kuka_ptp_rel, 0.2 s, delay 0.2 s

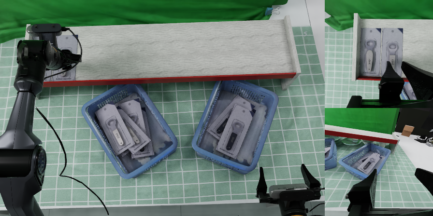R joints 4 3 1 -15 25 5, 174 -309 140, 92 -4 -39, 3 -99 16, 100. L joints 0 116 -106 2 60 -3, 502 301 156, 38 4 -92, 4 -100 -2, 33. Camera 28 11 1024, 35 -1 -94, -2 -100 0

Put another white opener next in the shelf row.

L: PTP_REL {A1 -2.19, A2 -4.16, A3 5.78, A4 -0.17, A5 -1.00, A6 -5.11}
L: GRIP(33.9)
